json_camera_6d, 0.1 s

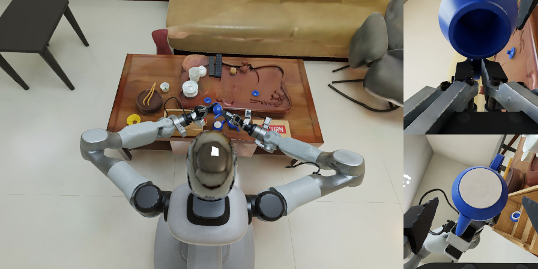R 104 -115 1166, -86 -49 15, 10 12 99, 85. L 77 -156 1194, 89 -43 13, 17 59 79, 9. Camera 1176, 1 -47 -88
{"right": {"position": [0.104, -0.115, 1.166], "rotation": [0.503, -0.863, 0.052, 0.102, 0.119, 0.988], "gripper": 0.085}, "left": {"position": [0.077, -0.156, 1.194], "rotation": [0.418, 0.684, -0.598, 0.167, 0.589, 0.791], "gripper": 0.009}}

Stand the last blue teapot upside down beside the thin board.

{"right": {"position": [0.100, -0.118, 1.167], "rotation": [0.502, -0.863, 0.050, 0.103, 0.117, 0.988], "gripper": 0.085}, "left": {"position": [0.077, -0.155, 1.194], "rotation": [0.417, 0.684, -0.598, 0.168, 0.589, 0.791], "gripper": 0.000}}
